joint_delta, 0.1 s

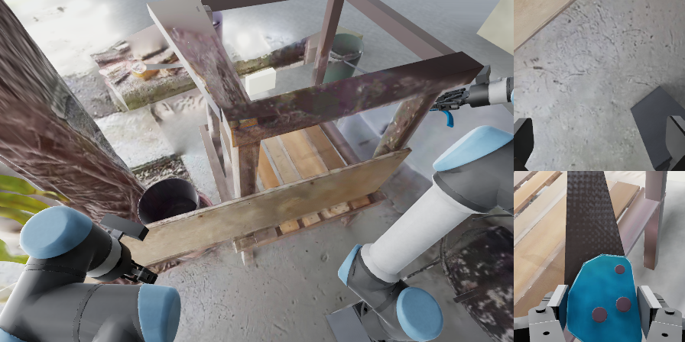R joints -248 -66 73 -82 -41 -99, 526 -761 337, 63 44 -64, 46 -88 -14, 45. L joints -203 -118 117 -90 -90 17, 327 317 308, 1 0 -100, -64 -77 0, 85. Camera 95 100 941, 53 -22 -82, -37 -93 1

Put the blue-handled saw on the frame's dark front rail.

R472480457507527592460
